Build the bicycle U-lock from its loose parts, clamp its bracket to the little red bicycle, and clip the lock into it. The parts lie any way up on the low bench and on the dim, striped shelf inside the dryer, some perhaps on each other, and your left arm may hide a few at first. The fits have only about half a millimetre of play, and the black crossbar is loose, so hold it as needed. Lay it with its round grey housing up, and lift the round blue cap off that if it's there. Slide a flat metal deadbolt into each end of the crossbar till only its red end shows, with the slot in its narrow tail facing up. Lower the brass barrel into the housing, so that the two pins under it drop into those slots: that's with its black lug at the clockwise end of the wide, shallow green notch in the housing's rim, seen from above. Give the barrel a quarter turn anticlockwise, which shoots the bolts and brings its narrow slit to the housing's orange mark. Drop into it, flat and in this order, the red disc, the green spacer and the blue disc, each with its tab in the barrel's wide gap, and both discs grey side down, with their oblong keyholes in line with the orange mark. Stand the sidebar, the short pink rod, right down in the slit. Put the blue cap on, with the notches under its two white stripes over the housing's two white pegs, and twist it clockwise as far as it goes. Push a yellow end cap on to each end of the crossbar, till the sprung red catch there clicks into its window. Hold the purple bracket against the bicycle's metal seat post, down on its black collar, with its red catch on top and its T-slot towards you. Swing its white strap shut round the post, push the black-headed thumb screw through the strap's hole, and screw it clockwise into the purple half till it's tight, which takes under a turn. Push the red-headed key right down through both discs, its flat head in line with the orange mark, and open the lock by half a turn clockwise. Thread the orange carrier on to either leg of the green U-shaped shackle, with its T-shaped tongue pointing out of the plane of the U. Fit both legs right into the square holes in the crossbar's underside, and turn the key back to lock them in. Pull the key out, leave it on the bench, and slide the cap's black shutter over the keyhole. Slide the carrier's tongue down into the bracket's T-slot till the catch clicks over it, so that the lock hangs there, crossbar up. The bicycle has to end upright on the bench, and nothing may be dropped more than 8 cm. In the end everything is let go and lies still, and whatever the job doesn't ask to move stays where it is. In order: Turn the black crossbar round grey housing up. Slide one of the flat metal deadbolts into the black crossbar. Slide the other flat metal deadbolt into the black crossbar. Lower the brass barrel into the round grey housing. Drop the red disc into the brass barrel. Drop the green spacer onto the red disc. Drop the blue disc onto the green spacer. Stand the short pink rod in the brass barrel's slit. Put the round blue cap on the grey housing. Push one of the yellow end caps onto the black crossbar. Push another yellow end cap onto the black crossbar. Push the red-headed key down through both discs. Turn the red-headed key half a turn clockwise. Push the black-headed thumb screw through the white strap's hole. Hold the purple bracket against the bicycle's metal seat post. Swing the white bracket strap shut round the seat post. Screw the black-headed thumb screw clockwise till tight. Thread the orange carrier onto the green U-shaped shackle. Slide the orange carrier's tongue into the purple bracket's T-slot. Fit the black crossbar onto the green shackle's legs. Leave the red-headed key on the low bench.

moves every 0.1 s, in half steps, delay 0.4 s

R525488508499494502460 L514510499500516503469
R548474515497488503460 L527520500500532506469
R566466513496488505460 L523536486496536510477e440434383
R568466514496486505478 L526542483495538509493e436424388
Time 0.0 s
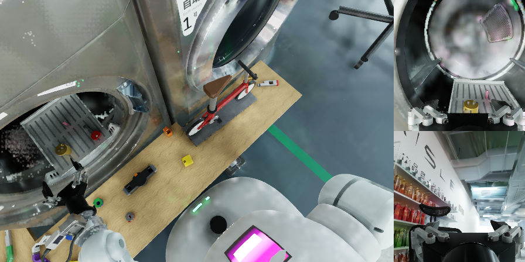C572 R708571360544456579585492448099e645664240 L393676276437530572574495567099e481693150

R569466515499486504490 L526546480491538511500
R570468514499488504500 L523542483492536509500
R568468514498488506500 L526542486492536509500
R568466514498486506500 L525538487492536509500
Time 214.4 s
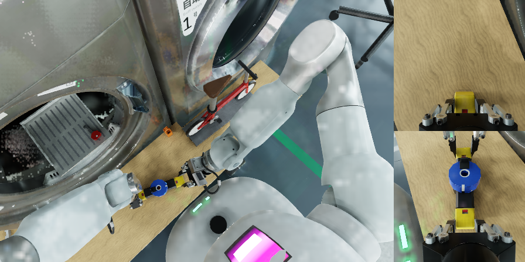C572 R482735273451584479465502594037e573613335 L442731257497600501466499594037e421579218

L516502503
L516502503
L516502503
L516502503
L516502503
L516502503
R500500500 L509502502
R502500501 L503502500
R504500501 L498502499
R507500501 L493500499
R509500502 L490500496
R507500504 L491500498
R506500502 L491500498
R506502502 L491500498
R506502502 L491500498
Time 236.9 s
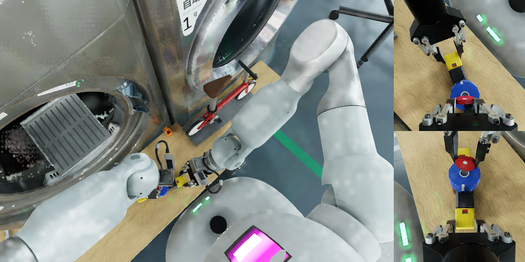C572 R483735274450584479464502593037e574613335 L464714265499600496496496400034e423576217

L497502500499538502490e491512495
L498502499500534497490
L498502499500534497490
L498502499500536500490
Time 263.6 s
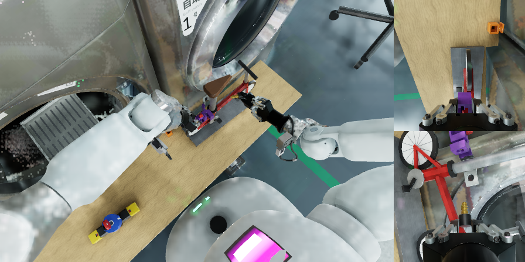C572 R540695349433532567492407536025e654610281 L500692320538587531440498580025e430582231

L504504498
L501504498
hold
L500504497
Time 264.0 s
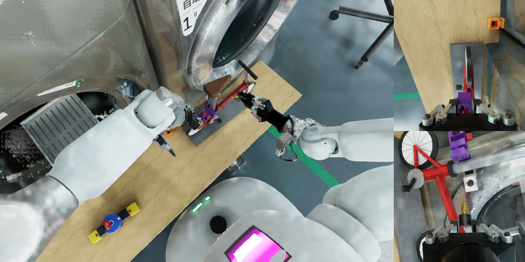C572 R540695349433532567492407536025e654610281 L502693322537588531440498580025e431583234

hold
hold
hold
R486500519 L505502504
R471500539497502500490 L509502505
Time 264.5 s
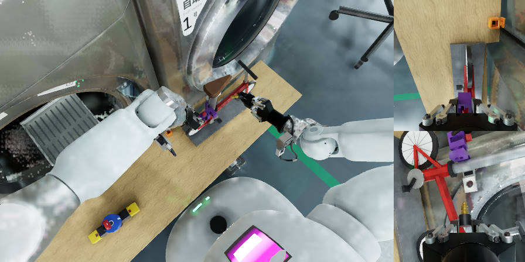C572 R540695349433532567492407536025e654610281 L502693322537588530440498580025e432583234

R462498544496502499490 L510504506
R460498539494500500490 L509506508
R461498511497494500490 L506506505
R462500485500490500490e482494532 L505508504
R483500477500488500490e496490507 L503504503
R497496479500486500490
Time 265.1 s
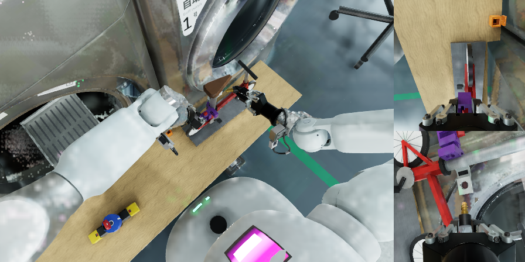C572 R535695355435534568493408538025e652612287 L503693322537588530440498580025e432584235

R503494479502486501490 Le494512500
R503494479502486501490 Le494512500
R503496479500486503490 L503500503
R506496478500486503490 L503500503
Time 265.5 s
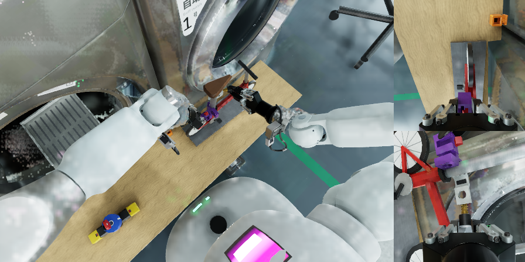C572 R530695356431535564490408539025e650611291 L504695323537588530440498580025e433585236

R504496474510482506490 L503500503
R500496473522480511490 L503500503
R500506476519484509490 L503500503
R499512477512486505490
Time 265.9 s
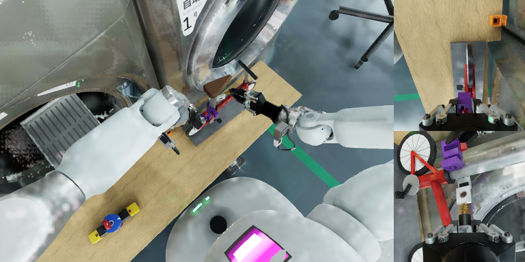C572 R532695352425534557487408537025e652610287 L504695323537588530440498580026e432586236

R500510482512488505490
R502510486513490503490
R501512487509492502490
R501510490506496502490
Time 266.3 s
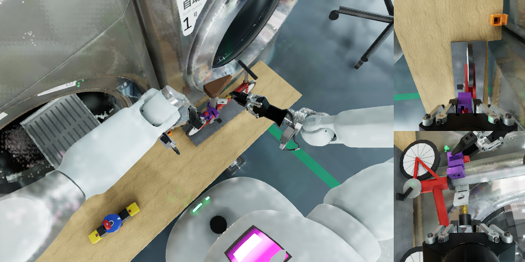C572 R532693348417521551490403523025e651610289 L504695323537588530440498580026e432586236

R499508489506496502490
R498508487506496502490
R498508490507496501490
R498508490506496502490
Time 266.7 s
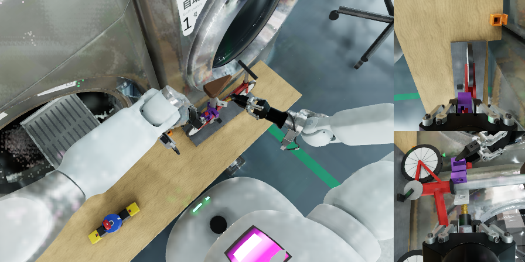C572 R531693346413513548493401514025e647611295 L504695323537588530440498580026e432586236

R498506490506496502490
R498508490506496502490
R498506490507496504490
R498508490506496502490
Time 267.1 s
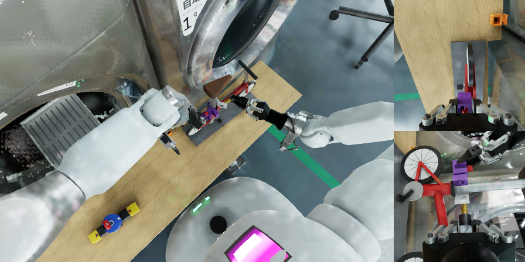C572 R531692345412508547496401509025e644611299 L504695323537588530440498580025e432586236

R496508489506498502490
R498506490507498504490
R495508488506496502490
R495508490506496502490
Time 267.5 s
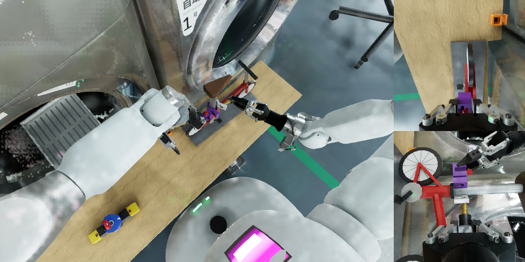C572 R530692344411503545499400504025e640612304 L504695323537588530440498580025e432586236

R497506492507498504490
R497506492507498504490e487518512
R495506490506496502490e492518506
R493492499509498505490
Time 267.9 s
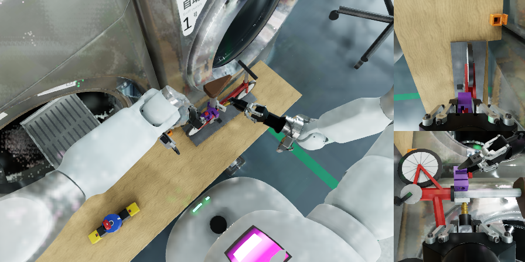C572 R530692342410497543503400498025e635615310 L504695323537588530440498580025e432586236

R492498493509498505490
R495506490507496504490
R494504492507496504490
R495504493507498504490e497518500
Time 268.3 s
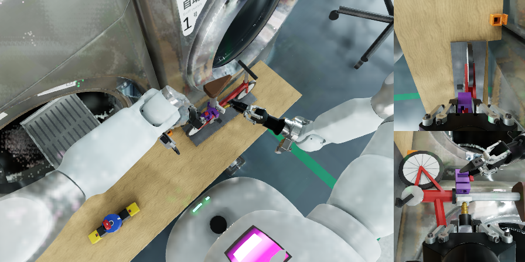C572 R529693341410492542506400494025e631618313 L504695323537588530440498580025e432586236

R497504492507498504490e501520496
R494494498509498505490
R494496498506498502490
R498502496
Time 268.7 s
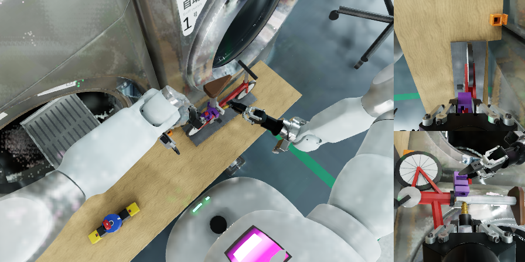C572 R528693339409487540509401488025e628621316 L504695323537588530440498580025e432586236

hold
hold
hold
hold
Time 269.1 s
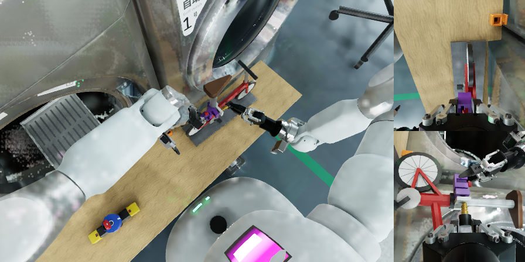C572 R528692339409483538512402484025e627624316 L504695323537588530440498580025e432586236

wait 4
R499500507500502497490
R498502517500504494490
R494496510
R489496498
R484498491
R482498490503500503490e504516495
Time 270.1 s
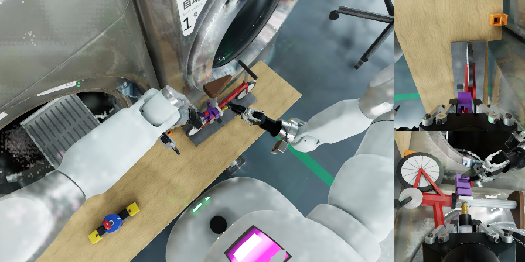C572 R528693339409485539509402485025e628623316 L504695323537588530440498580025e432586236

R484500488e502520494
R480492496505500504490
R483496493
R485498492502500504490
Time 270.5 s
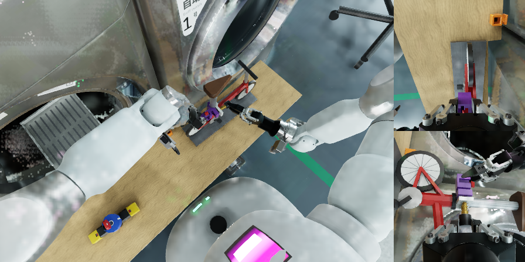C572 R526693338409486540508402484025e628623316 L504695323537588530440498580025e432586236

R485498492
R484498491503498503490e504518493
R488498495e508512491
R492496501
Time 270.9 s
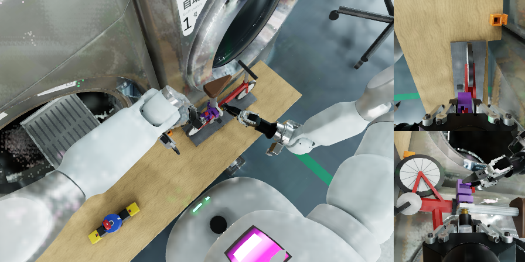C572 R523693337410484539510402482025e628626315 L504695323537588530440498580025e432586236

R494498500
R496498499
R496498499
R496498499
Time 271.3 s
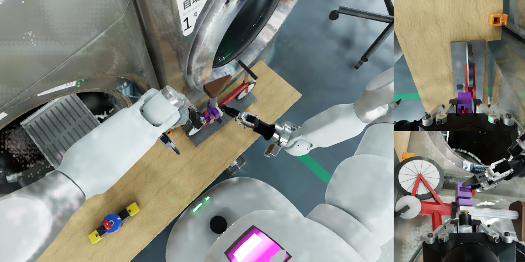C572 R522693336410482539511403480025e628627314 L504695323537588530440498580025e432586236

R496498499
R496498499
R496498499
R496498499
R496498499
R496498499
R496498499
R496498499487500491490
R496498499473502482490
R500498494469502478490
R501498493467502479490
R501498493467502479490
R500498494469500478490
R500496494467500477490
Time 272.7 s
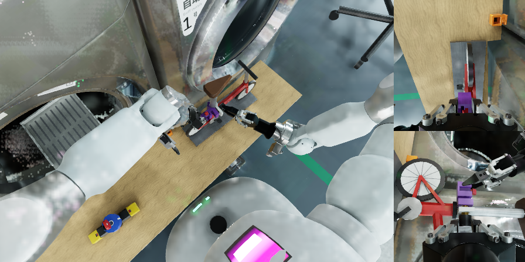C572 R521693337409491541504401489025e632623312 L504695323537588530440498580025e432586236

R500496494467500477490
R501496493469500478490
R500496494470500479490e519462461
R500496494470500479490e512466471
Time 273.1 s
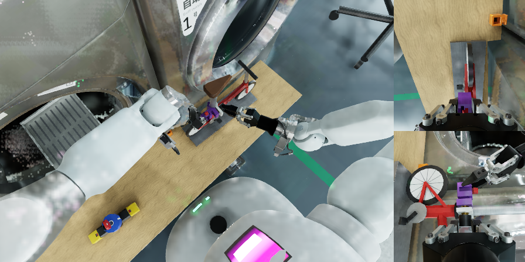C572 R521694337410519540486402515024e643609301 L504695323537588530440498580025e432586236

R500494494472500478490
R500494494469500478490
R498496496469500478490
R498496496470500479490
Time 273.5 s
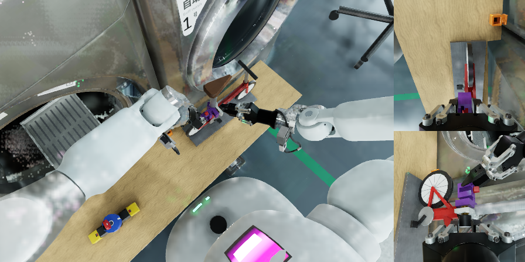C572 R521695337416542533470412537024e649602291 L504695323537588530440498580025e432586236

R498496496470500479490
R497496497470500479490
R496498499470500479490
R496498499470500479490
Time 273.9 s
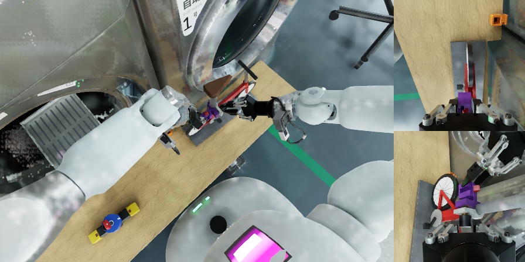C572 R521696336425563522457429556024e650600288 L504695323537588530440498580025e432586236

R496498499470500479490
R496498499469500478490
R496500499467500479490
R494500498482500490490
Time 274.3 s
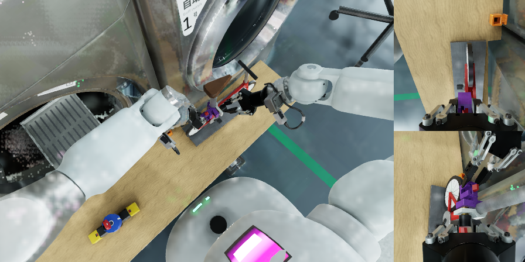C572 R522696335437577506447451569024e648605293 L504695323537588530440498580025e432586236

R494500498
hold
hold
R498500499497500500523
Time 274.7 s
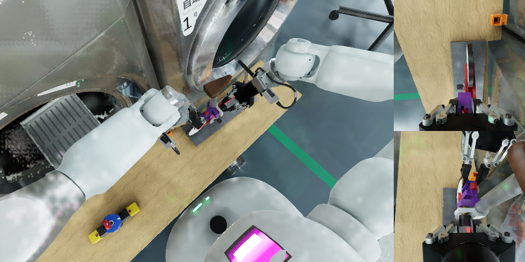C572 R522696335449586490442475577024e642611302 L504695323537588530440498580025e432586236

R498500499497500500523
R500500500500500500518
R500500506502500501507
R498498506
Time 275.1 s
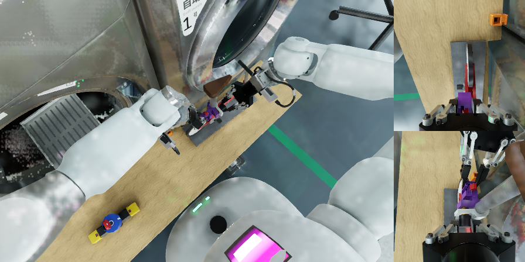C572 R522696335450586489441476577026e641612303 L504695323537588530440498580025e432586236

R498498506
R498496506
R501498508511500515511
R501498511519496527511
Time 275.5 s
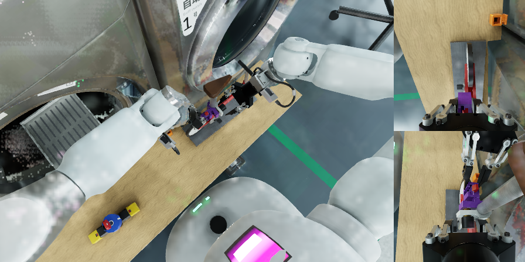C572 R522697334450586488441477577044e642611303 L504695323537588530440498580025e432586236

R505496510522496533509
R506494508522496533505
R522512496520496526500
R517510499524498524500
R515512495524500521500
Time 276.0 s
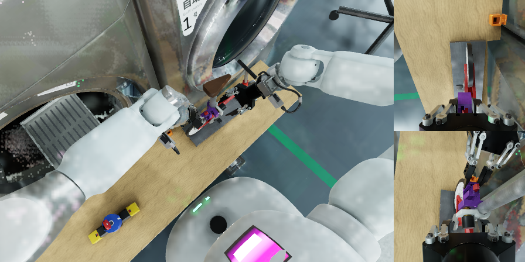C572 R520696336438579494443461573053e645608298 L504695323537588530440498580026e432586236

R512510492525500520500
R512510492527500518500e497478497
R509510492528500519500e492484509
R507506495528500519500
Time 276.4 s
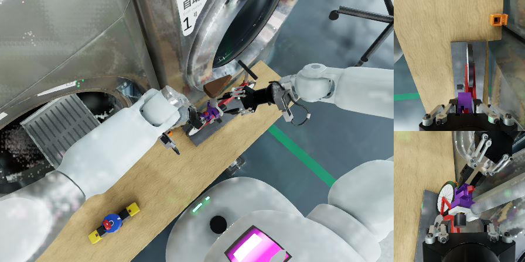C572 R520694337422563506453436561056e649602291 L504695323537588530440498580026e432586236

R505512494525500520500
R507516495528500519500
R508518497528500519500
R507518495527500518500
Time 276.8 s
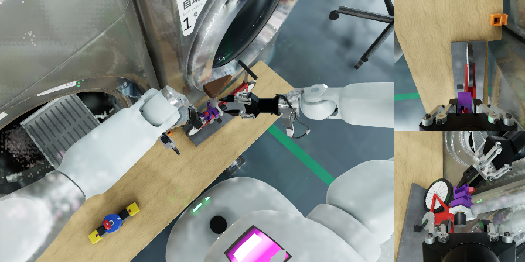C572 R521693337413546519466417544056e649599290 L504695323537588530440498580025e432586236

R505520497527500518500
R503518497528498519500
R504520498529498518500
R504520498529498518500
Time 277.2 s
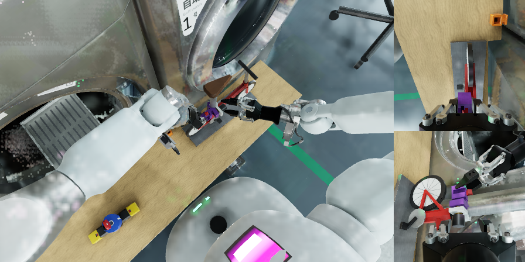C572 R521691337407525527481404523056e646604296 L504695323537588530440498580025e432586236

R500518497528498519500
R498518499528500519490
R497516497529500518490
R497516497529498518493e471576512
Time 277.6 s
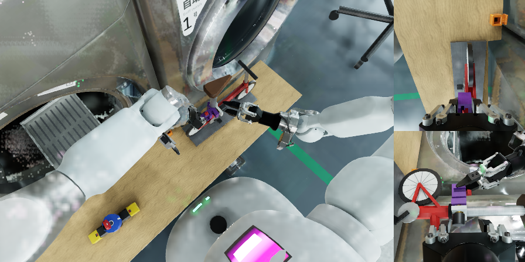C572 R521691337405502530498400500056e639614305 L504695323537588530440498580025e432586236

R497514500531498519500e473580503
R495502512521502513500
R492506509506502502500
R500508503
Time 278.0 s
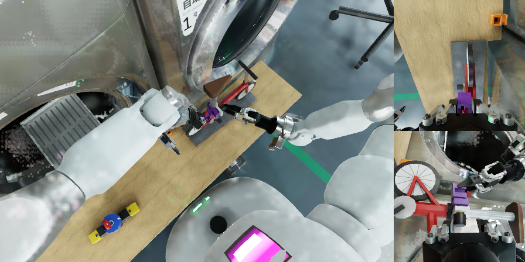C572 R522691335406480527514403479048e632627312 L504695323537588530440498580025e432586236

R502506504
R502506504
R503506503
R503506503
